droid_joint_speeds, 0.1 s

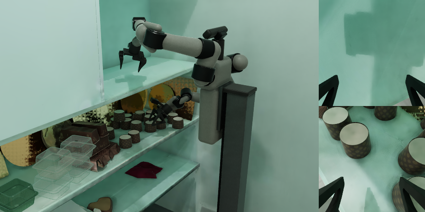R joints 19 37 -26 -145 -1 52 -22, 373 -1 89, 49 61 -62, 77 -63 -1, 74. L joints -100 54 -67 -106 103 82 12, 395 151 430, 29 2 -96, -66 -72 -22, 89. Camera -742 1469 858, 55 -76 -34, -81 -59 0

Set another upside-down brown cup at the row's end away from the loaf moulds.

[-0.37, 0.33, 0.59, 0.33, 0.34, -0.23, -0.71, 0.16, 0.00, 0.00, 0.00, 0.00, 0.00, 0.00, 0.00, 0.01]
